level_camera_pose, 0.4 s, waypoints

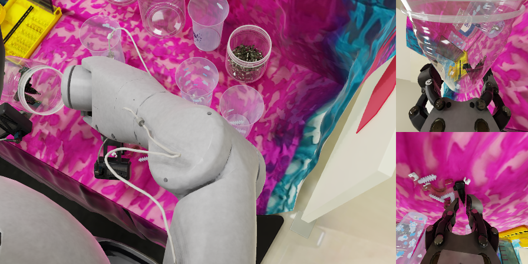R -170 932 311, 0 100 0, -100 0 6, 17. L -367 842 385, 40 10 91, 50 81 -31, 98. Camera 946, 0 95 32, 100 0 0
R458733328500600500400500506017 L408711346540510591550581469098

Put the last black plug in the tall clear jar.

R457733328500600500400500506012 L408711346540510591550581469057
